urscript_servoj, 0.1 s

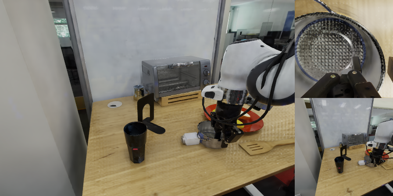R joints 4 2 2 -150 0 152 -51, 430 47 41, -1 0 -100, -83 55 1, 38. Camera 311 525 414, 66 -62 -42, -70 -72 -3
servoj([0.0716, 0.0322, 0.0359, -2.6216, 0.0041, 2.6597, -0.8944])
rq_move(144)

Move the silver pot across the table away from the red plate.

servoj([0.0792, 0.0183, 0.0361, -2.6439, 0.0058, 2.6800, -0.8629])
rq_move(254)
